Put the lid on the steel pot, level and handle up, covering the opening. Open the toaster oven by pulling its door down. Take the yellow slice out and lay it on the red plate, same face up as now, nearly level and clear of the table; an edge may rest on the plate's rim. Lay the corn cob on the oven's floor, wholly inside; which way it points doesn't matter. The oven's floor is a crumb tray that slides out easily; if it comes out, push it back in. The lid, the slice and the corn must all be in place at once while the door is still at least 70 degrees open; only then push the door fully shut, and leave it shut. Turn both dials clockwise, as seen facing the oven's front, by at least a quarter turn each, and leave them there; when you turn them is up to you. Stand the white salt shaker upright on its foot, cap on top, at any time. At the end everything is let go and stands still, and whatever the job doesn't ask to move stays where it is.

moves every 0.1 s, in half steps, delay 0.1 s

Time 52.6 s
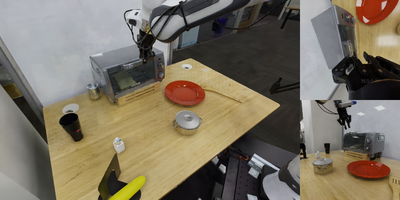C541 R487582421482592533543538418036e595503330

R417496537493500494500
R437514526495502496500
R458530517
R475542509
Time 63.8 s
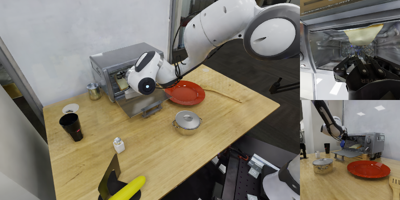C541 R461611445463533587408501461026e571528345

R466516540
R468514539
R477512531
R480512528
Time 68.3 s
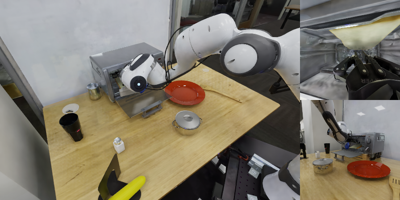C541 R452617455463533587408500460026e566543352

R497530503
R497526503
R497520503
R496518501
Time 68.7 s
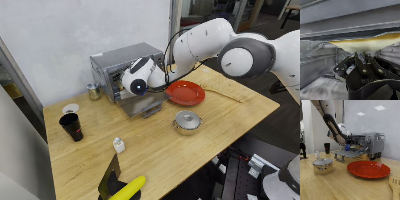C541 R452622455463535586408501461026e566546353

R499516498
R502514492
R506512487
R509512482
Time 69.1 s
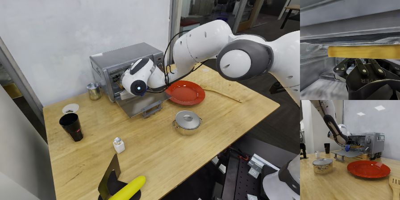C541 R452623456463534586408501460026e565547353

R514514479
R518514474
R521512469
R525514463
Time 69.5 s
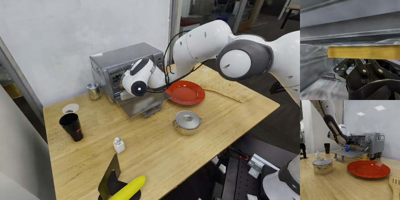C541 R452623456462533586408501460026e565547353

R528514460
R530514459
R530514461
R529512462
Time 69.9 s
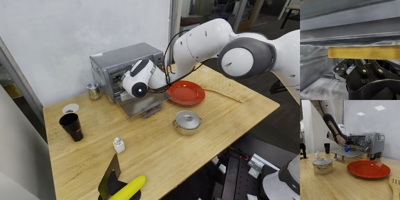C541 R453623454462533587408501460026e566545353

R528510466
R527508470
R523500475
R522492479
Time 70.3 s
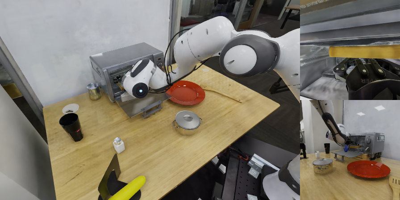C541 R454623452462533586409501460026e566543352

R519480483
R516470486
R516460488
R515452490
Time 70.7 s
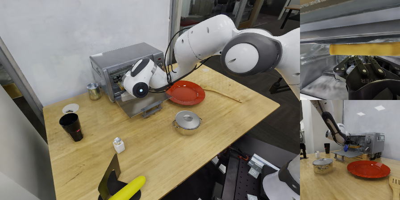C541 R454622452462533586409501459026e566542352

R533450465
R549450443
R562456426500498494500
R573456419501498490500
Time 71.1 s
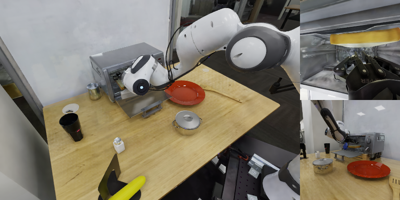C541 R455616449461533586409501459026e568537350

R575466423506492479500
R578474430509486467500
R577482439512480458500
R574486444513476452500
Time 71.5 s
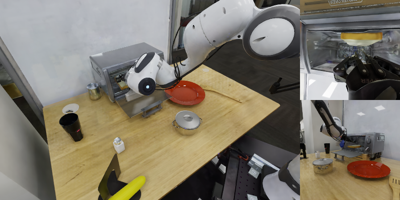C541 R460614440461537584412511454026e572527345

R573486448514476450500
R569484447514474450500
R567484446514474450500
R567486446512476451500
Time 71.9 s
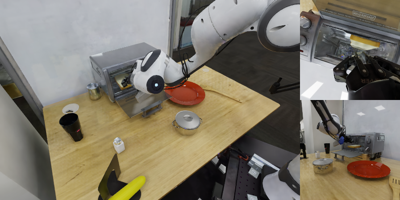C541 R467614434459542581424534444026e576520342

R568486449512476451500
R568488449512478451500
R561488453513478452500
R554488455515476452500
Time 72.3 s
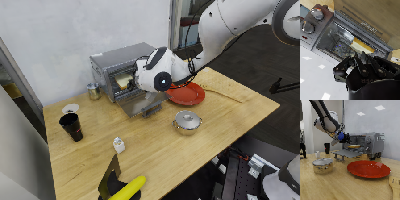C541 R472614428459548578444554437026e579515338

R540490459517476455500
R533490465517474455500
R525492470517474455500
R522492473518474457500
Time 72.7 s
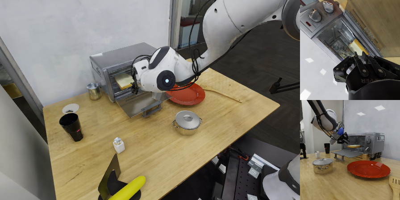C541 R474614423459551576468570436026e580512335

R520492472518474457500
R520494472518472457500
R522492479512482470500
R522490481512482470500
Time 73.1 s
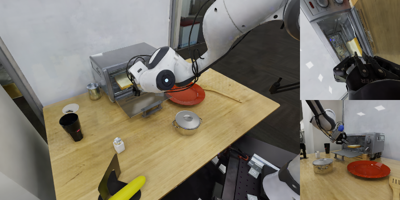C541 R473615420459553574494579439026e580512334

R522490481513482468500
R521490483511486474500
R522490481512484472500
R520492479513482468500
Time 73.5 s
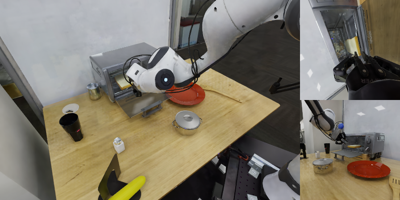C541 R473615418459555573510582444026e580512333

R522492481511486474500
R525490486507492483500
R525488491504498493500
R529488494
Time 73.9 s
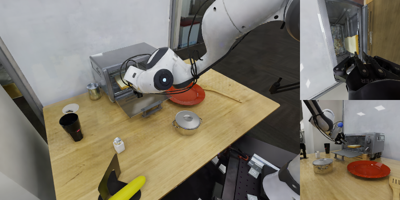C541 R472615416459556572526583451026e579512333

R529488494
R527488493
R527488493
R527488493
R526488495
R524488494
R524488494
R524488494
R524488494
R524488494
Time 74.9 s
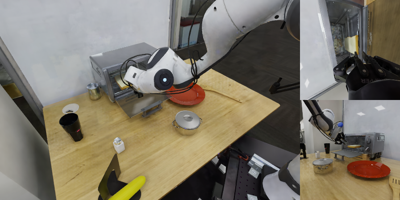C541 R472615416459556572527583451026e579512332

R522488494
R516490494
R512494495
R505500497
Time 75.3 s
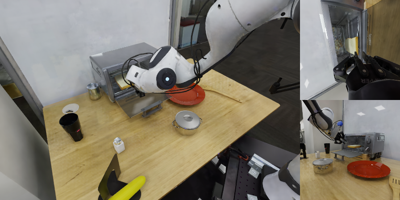C541 R475614415460556573528583451026e581510331

hold
hold
hold
hold
R471506506501502502515
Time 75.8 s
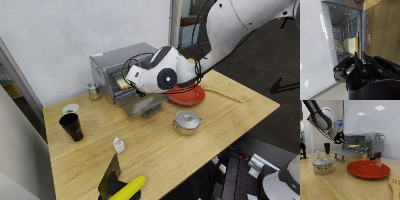C541 R475614415460556572528583451026e581510331

R441510510503504503515
R434510513503502503513
R412518519506502502505
R399524526508500502500
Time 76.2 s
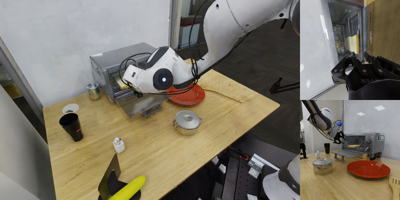C541 R471613414460555573525583451041e579511331

R409526527508500500500
R412530532508500500500
R417532535508500500500
R428532542506500500500
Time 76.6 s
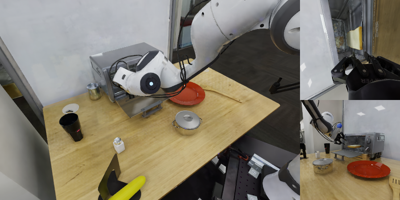C541 R461615416460553575524585453041e573517333

R439534547
R452534547504500499500
R458532546
R466528547
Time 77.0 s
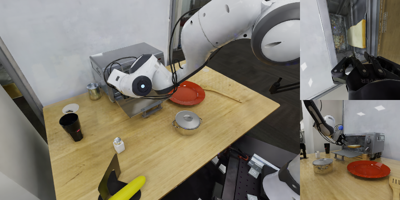C541 R454618420459551576524586454041e568523335

R469524543
R479520540
R486518534
R496516530
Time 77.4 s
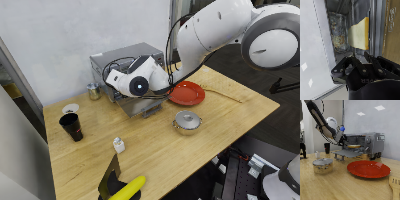C541 R452620424460551576523586455041e566527337

R503516528
R509514527
R515514529
R519514528
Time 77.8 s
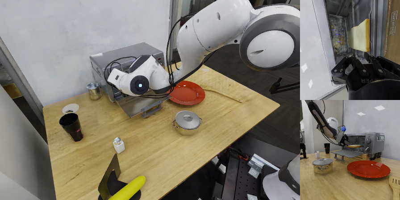C541 R454620427461550577523586455041e566527338

R523512527
R527512524
R530512521
R532510519
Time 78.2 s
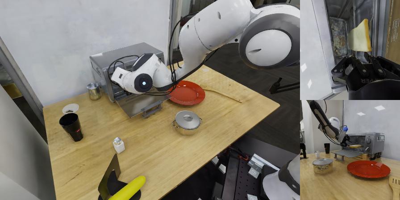C541 R457621431461550577524586456041e567527340

R533506517
R534504518
R535502516
R534502514
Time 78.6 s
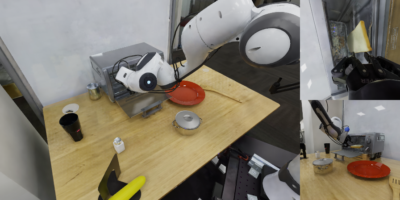C541 R461622434461550577524586456041e568527341

R532502513
R526502509
R519502505
R517502505
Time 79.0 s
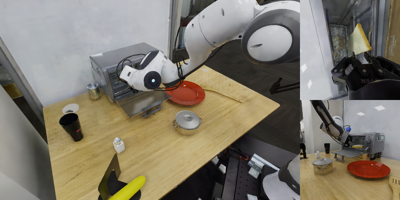C541 R465622437461550577524586456041e570526342

R517502505
R521502506
R521502506
R517502505
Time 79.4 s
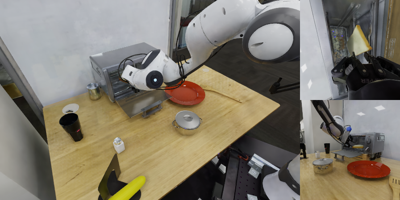C541 R467622438461550577524586456041e571525342

R512502501
R506502500
R504502499
R504502499
